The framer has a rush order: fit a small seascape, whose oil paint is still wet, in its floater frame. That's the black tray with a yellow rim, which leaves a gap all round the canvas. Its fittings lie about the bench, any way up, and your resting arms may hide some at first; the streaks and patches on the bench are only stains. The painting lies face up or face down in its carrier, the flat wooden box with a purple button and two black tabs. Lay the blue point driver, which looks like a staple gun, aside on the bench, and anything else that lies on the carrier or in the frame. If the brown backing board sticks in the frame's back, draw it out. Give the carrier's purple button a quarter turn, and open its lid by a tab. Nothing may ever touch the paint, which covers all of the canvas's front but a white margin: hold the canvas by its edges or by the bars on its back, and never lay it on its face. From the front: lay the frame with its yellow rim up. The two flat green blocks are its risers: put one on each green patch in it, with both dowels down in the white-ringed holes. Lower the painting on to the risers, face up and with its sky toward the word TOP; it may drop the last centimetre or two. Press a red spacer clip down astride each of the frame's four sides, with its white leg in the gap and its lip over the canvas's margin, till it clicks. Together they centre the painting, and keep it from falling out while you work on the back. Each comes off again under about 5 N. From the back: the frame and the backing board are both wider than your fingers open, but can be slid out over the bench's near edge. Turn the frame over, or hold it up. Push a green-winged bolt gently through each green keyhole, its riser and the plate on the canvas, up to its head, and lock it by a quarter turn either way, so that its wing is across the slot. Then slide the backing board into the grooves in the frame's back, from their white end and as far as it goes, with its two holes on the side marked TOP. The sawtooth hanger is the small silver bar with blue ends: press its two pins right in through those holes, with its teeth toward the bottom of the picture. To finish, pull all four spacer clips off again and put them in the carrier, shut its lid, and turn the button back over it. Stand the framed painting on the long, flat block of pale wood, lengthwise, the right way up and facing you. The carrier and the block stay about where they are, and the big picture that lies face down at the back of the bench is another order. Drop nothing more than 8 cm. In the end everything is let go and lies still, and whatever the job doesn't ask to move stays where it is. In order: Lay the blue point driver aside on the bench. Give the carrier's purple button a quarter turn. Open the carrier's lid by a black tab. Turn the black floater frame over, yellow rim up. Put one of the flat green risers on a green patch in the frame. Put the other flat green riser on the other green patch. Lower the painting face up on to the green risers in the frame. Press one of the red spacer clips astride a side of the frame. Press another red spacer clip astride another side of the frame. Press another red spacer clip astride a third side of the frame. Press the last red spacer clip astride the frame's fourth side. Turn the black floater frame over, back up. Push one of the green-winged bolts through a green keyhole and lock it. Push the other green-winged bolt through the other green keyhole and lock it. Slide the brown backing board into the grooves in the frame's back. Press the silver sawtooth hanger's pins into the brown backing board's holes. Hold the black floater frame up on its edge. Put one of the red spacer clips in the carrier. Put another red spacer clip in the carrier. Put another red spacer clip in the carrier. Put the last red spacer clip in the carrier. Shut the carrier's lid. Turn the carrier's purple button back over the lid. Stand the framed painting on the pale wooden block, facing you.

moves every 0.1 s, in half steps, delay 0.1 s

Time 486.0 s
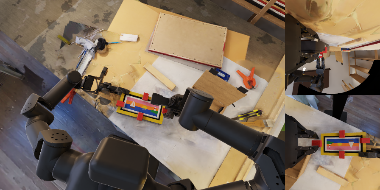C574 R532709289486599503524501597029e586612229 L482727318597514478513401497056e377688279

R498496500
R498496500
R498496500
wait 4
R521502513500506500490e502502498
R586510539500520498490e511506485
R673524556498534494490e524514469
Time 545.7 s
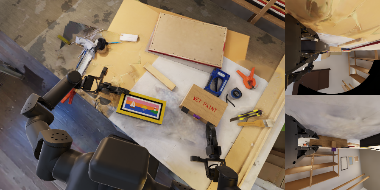C574 R599730272505520598501402520031e599640173 L482727318597514478513401497057e377688279

R500506496
R500506496
R502506496
R502506496
R500506496
R495504486
R489500477
R486496471496500502500
R486494473
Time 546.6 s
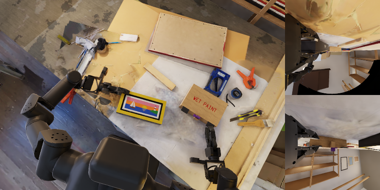C574 R597729269505521598502402521031e599638173 L482727318597514478513401497057e377688279

R488494473
R491498481
R490468491484504507500
R490436499471506514500
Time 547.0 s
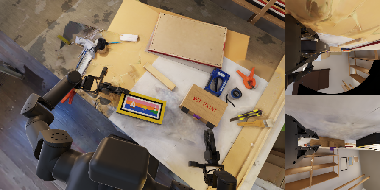C574 R595728266506524597504403524031e598633173 L482727318597514478513401497057e377688279

R489418511471504514500
R489426517471504514500
R489442521471506514500
R488456525471506512500
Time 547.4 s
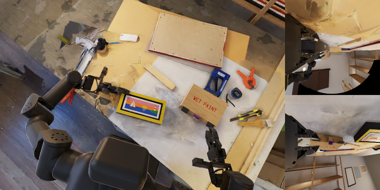C574 R592715267506550586519415548031e589607175 L482727318597514478513401497057e377688279

R484472527471504514500
R484480529471504514500
R484488529471504514500
R482490531471504514500
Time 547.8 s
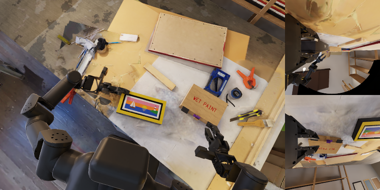C574 R589712271502570571532432566031e582597177 L482727318597514478513401497057e377688279

R484492529473504514500
R488494527475504513500
R495496520484502507500
R495496518484502505500
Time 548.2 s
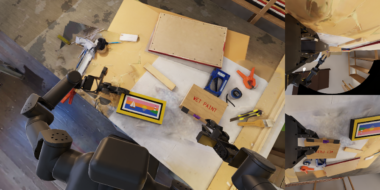C574 R586712276497582558540448576031e581594182 L482727318597514478513401497057e377688279

R495500516479504509500
R493498522481502509500
R495502518481504509500
R493504516481504509500
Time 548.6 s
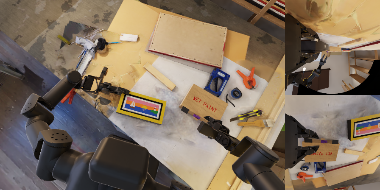C574 R584712278492589545546464581031e582594187 L482727318597514478513401497057e377688279

R495504514484504507500
R497502512488502505500
R500504508488502505500
R500506508488502505500
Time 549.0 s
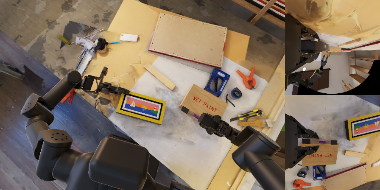C574 R582713280487593535550475583031e583594194 L482727318597514478513401497057e377688279

R500506508488502505500
R500506506490502503500
R500506506492502504500
R500506506490502505500
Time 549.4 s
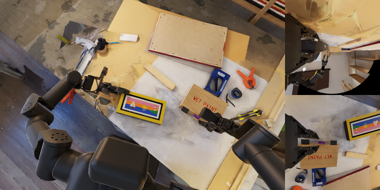C574 R582714281485595529551483584031e583594198 L482727318597514478513401497057e377688279

R502504504494502502500
R502504504496502502500
R498506504492502504500
R500506506492502504500
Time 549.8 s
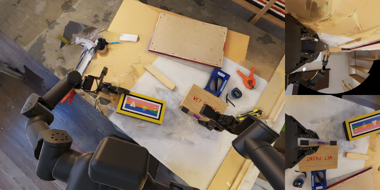C574 R581715281482596523553490584031e583595202 L482727318597514478513401497057e377688279

R500506506492502504500
R502506504490502503500
R500506504490502503500
R500508504492502504500
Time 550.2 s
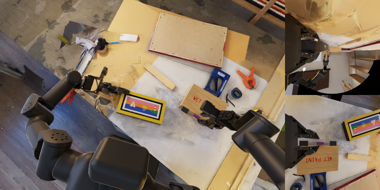C574 R581716282479596517554497584031e583595206 L482727318597514478513401497057e377688279

R500506504494502502500
R502502502
hold
hold
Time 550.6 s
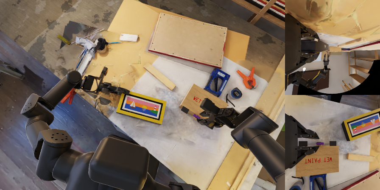C574 R581717282478597514555500583031e583596209 L482727318597514478513401497057e377688279

hold
R502506502
R500510502
R500512502
R500512502
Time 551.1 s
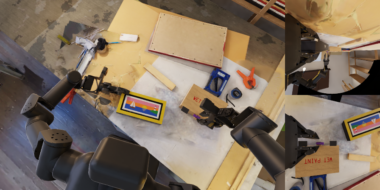C574 R581718282478597514555500583030e583596210 L482727318597514478513401497057e377688279

R500510502
R500508502
R500508502
R498508502
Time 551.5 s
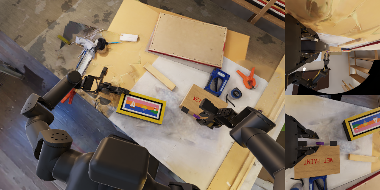C574 R581720282479597514555500583030e584597211 L482727318597514478513401497057e377688279

R498508502
R498506502
R498506502
R498508502
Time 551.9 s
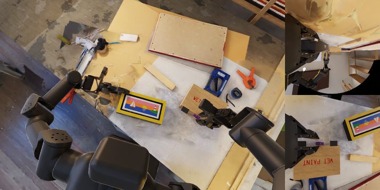C574 R581721282479597514555500583030e584598211 L482727318597514478513401497057e377688279

R500508502
R500508502
R498504504
R498502502502498500478
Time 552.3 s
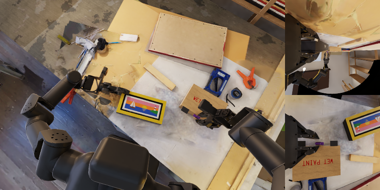C574 R581723282479597514555500583030e585599212 L482727318597514478513401497057e377688279

R500500502502500500478
R500500500500500502484
R498500500500500502495
hold
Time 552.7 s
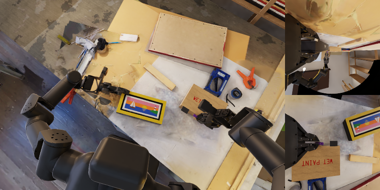C574 R581723282478597514555501584008e585599212 L482727318597514478513401497057e377688279

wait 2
R500500502500516500500
R500500502500532500500
R502500502500536498500
R502500502500538498500
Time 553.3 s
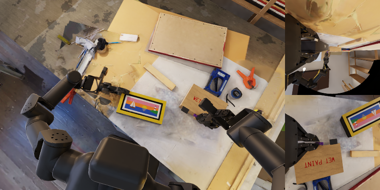C574 R581723282480596518570501571008e584598212 L482727318597514478513401497057e377688279

R502498502500536498500
R502498502502536498500
R502498502502536498500
R502498502500536498500
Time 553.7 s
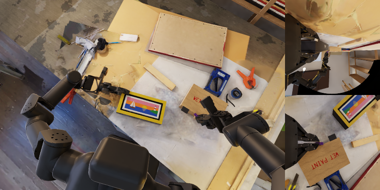C574 R580723282486596523588501548008e583596212 L482727318597514478513401497057e377688279

R502498502500536498500
R502498502500536498500
R502498502500536500500
R502498502500536498500
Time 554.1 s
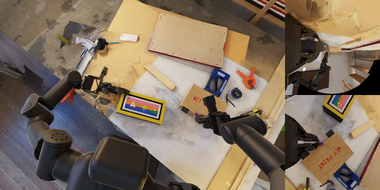C574 R580723282493597525598501522008e582595212 L482727318597514478513401497057e377688279

R502498502500536498500
R502498502500534498500
R502498502500536500500
R502498502500536500500
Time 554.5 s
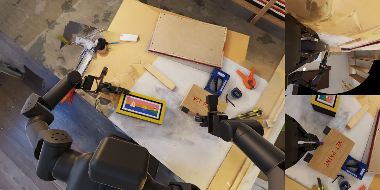C574 R581723282501597526600501493008e581595213 L482727318597514478513401497057e377688279

R502498502500536498500
R502498504500536498500
R500500504502536498500
R500500504502536498500
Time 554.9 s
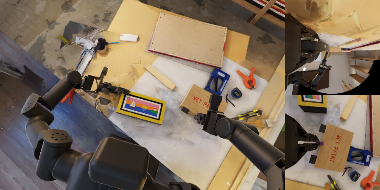C574 R581723282509597524594500466008e581595214 L482727318597514478513401497057e377688279

R500498502500536500500
R500498502500536500500
R500500502502520500500e514514493
Re513512491
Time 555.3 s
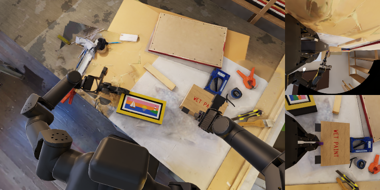C574 R581723282514597522584500445008e581596214 L482727318597514478513401497057e377688279

hold
hold
hold
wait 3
R500498504500500500515
